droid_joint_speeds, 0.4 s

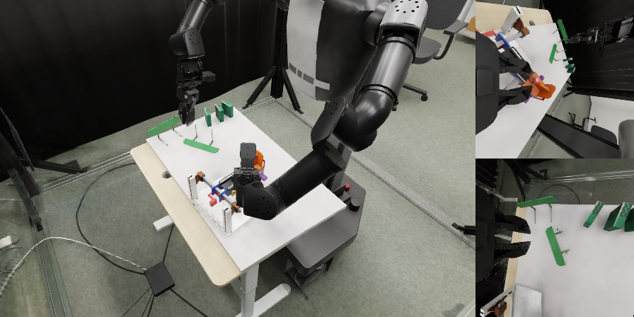R joints -74 -72 100 -101 72 -45 29, 379 -366 136, 20 4 -98, -19 98 0, 20. L joints -73 26 -130 -54 56 -44 -60, 338 30 164, -49 -69 -53, -81 59 -2, 27. Camera 788 645 964, -40 -59 -70, -83 56 0

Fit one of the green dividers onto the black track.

[0.00, -0.02, 0.03, 0.29, 0.34, -0.01, -0.46, 0.77, 0.00, 0.00, 0.00, 0.00, 0.00, 0.00, 0.00, 0.71]
